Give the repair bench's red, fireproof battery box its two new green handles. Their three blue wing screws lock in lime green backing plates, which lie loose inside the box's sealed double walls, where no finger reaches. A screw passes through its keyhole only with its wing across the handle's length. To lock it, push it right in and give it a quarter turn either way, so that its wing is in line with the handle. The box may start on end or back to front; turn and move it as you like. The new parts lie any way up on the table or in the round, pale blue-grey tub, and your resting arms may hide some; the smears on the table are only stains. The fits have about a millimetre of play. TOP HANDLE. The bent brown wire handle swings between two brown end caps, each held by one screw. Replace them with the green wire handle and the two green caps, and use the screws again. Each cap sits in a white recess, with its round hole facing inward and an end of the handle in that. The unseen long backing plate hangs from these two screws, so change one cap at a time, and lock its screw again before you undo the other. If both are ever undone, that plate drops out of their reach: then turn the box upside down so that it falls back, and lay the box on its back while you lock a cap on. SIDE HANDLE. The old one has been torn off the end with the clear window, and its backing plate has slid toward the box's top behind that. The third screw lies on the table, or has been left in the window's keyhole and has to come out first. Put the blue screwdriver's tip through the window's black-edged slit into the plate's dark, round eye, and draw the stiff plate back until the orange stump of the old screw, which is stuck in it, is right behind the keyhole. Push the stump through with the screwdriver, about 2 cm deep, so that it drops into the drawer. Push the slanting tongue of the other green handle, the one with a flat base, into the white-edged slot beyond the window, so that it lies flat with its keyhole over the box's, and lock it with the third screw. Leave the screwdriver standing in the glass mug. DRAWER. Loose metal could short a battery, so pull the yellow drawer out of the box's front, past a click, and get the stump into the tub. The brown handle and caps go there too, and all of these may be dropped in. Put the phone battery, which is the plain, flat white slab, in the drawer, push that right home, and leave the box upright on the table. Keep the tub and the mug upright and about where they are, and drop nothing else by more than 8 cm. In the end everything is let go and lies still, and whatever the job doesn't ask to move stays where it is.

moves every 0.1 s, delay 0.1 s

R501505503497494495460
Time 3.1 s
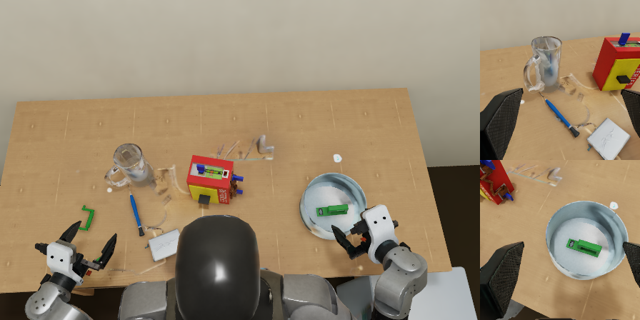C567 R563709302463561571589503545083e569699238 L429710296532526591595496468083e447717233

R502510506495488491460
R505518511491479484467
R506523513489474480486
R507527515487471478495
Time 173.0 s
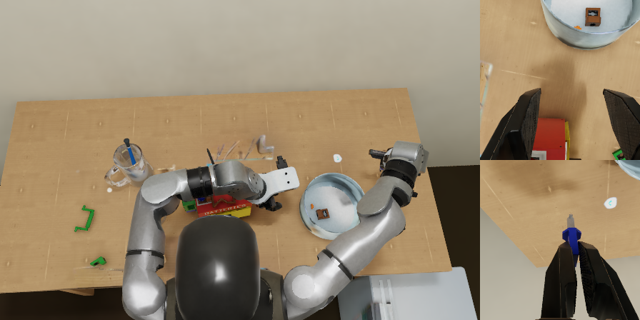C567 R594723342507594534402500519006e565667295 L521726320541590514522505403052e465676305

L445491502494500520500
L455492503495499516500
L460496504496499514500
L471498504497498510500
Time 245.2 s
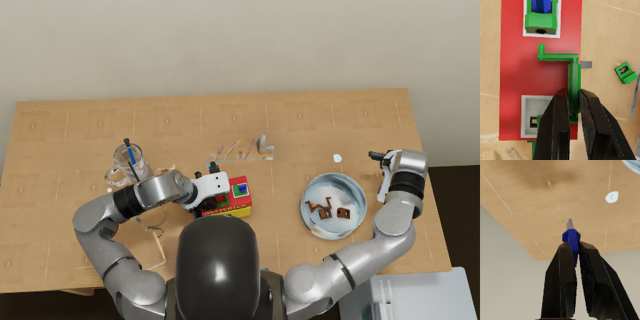C567 R594723342508591540402500520006e570668289 L489731315546589506523494403009e435686294

L506497501502502498492
L506496501
L506496501
L506496501
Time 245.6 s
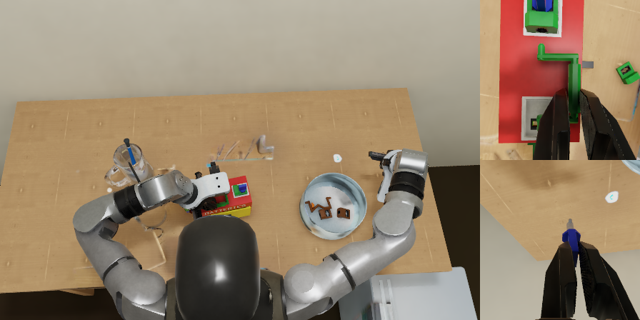C567 R594723342508591540402500520006e570668289 L490731315547588505523494403009e435687294

L504496501
L503496502
L502497501
L501498501
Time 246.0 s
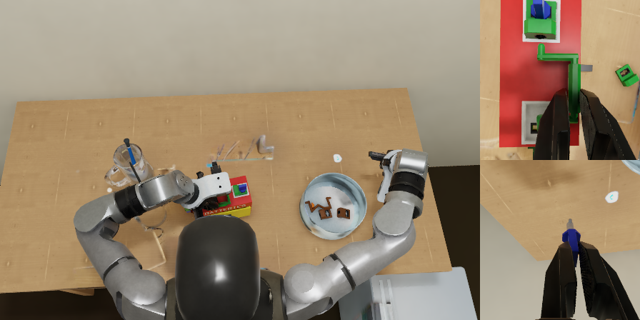C567 R594723342508591540402500520006e570668289 L491730315547588506522495403009e435687294

hold
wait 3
L502502500499500498492
L504504501499500497492
L503504501
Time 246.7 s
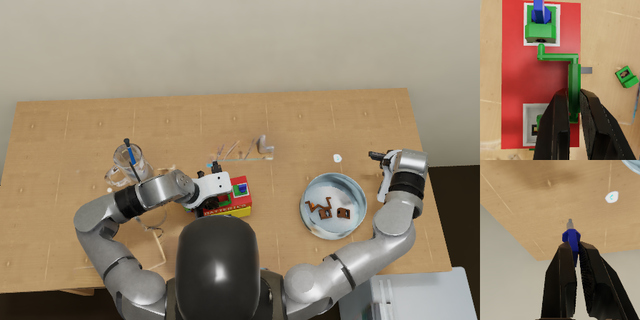C567 R594723342508591540402500520006e570668289 L492730315550587506521495402009e435687294

L500504500
L501503500
L504503500
L505503501
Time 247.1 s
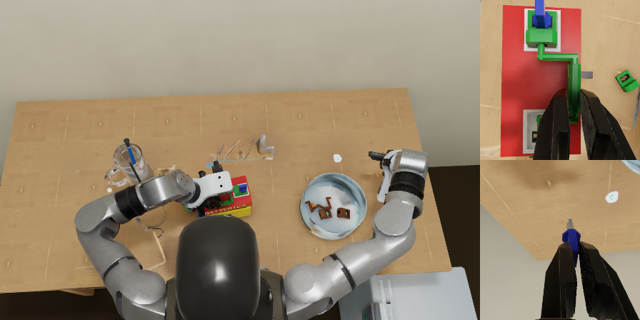C567 R594723342508591540402500520006e570668289 L493730316550586506521494402010e435687294

L506502501
L503501501
hold
hold
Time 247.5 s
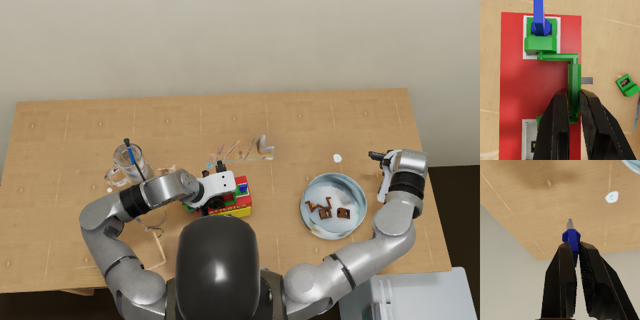C567 R594723342508591540402500520006e570668289 L494731316550586506521495402010e437688295

hold
L500501500499499500514
L500501500499500500510
L499501499499500500507
hold
